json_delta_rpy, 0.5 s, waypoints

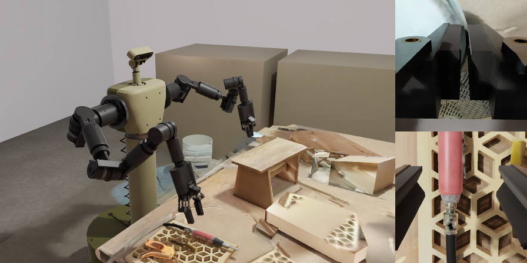R 658 -438 111, 33 -2 -94, -6 -100 0, 50. L 494 475 110, 11 23 -97, -42 -87 -26, 4. Base. Camera 1258 -1458 876, -47 81 -34, 87 50 0

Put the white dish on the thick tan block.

{"right": {"position": {"x": -17.7, "y": -39.2, "z": 80.0}, "rotation": {"roll": 0.0, "pitch": -4.6, "yaw": 1.1}, "grip": 0.90}, "left": {"position": {"x": 46.4, "y": 119.4, "z": 10.0}, "rotation": {"roll": -0.1, "pitch": 0.3, "yaw": 5.7}, "grip": 0.00}}
